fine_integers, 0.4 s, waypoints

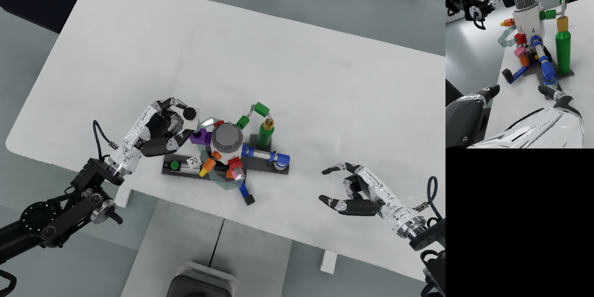R 407 -170 129, -19 92 -33, 95 9 -28, 51, tips -1 93 197, -1 172 206, -11 117 143, -31 122 144, -48 129 144. L 401 113 247, 32 -84 45, 92 38 5, 21, tips 26 105 197, 28 158 206, 31 119 145, 50 121 142, 66 128 140. Camera 241 -21 760, 25 12 -96, 36 -93 -2
40728,-17037,12888,-14719,-13220,-7102,5105,-57,9326,19680,-86,17235,20629,-1099,11705,14323,-3052,12178,14420,-4800,12942,14445,40130,11319,24677,6886,9408,-10198,2104,2639,10515,19714,2811,15805,20569,3118,11904,14549,4955,12116,14225,6617,12816,13968

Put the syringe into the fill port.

40722,-17020,12888,-14729,-13209,-7097,5425,-58,9331,19680,-92,17160,20624,-1098,11706,14322,-3051,12179,14417,-4799,12942,14445,40003,11159,23220,6766,9450,-10297,0,2639,10491,19718,2811,15810,20570,3117,11904,14548,4947,12119,14202,6617,12816,13968
